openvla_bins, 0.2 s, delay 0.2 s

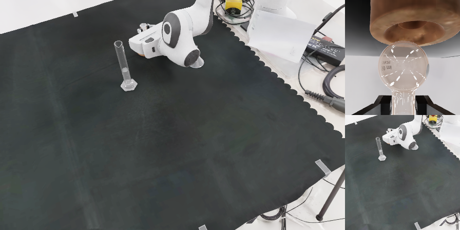R -112 -341 1062, -63 -53 57, -77 53 -35, 24. Camera 748, -4 -59 -80

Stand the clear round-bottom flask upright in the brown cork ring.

128 128 128 128 128 128 64
